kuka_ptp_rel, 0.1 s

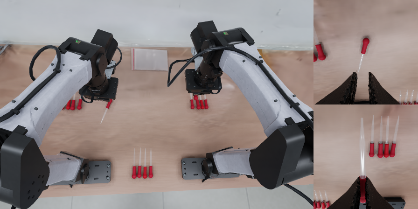R joints 14 86 70 -75 0 13, 238 -160 130, -4 -1 -100, 0 -100 1, 8. L joints -19 85 62 -67 0 -12, 231 139 103, 0 0 -100, -14 -99 0, 18. Camera -5 29 717, 32 -9 -94, -4 -100 9

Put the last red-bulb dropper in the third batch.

R: PTP_REL {A1 -0.18, A2 0.32, A3 -2.68, A4 3.32, A5 -0.15, A6 0.05}
R: GRIP(1.4)
L: PTP_REL {A1 0.20, A2 0.73, A3 -1.93, A4 2.70, A5 0.17, A6 2.14}
L: GRIP(17.7)
